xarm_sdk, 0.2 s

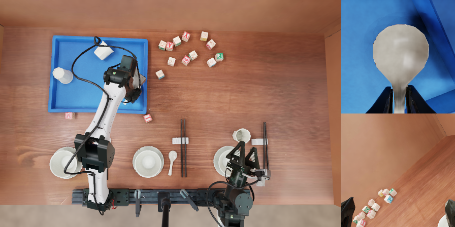R 234 -309 201, 94 -33 1, -25 -73 -63, 91. L 452 154 42, -4 1 -100, -56 -83 1, 13. Camera 296 -4 940, 8 -3 -100, 2 -100 3
right.set_servo_cartesian([234.4, -309.1, 200.9, -89.3, -50.6, -109.8])
right.set_gripper_position(850)
left.set_servo_cartesian([451.9, 154.0, 41.7, 179.4, 2.3, -33.9])
left.set_gripper_position(124)

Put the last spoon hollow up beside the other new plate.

right.set_servo_cartesian([234.3, -309.2, 200.9, -89.1, -50.6, -110.0])
left.set_servo_cartesian([457.7, 152.5, 56.5, 180.1, 0.2, -33.8])
left.set_gripper_position(0)
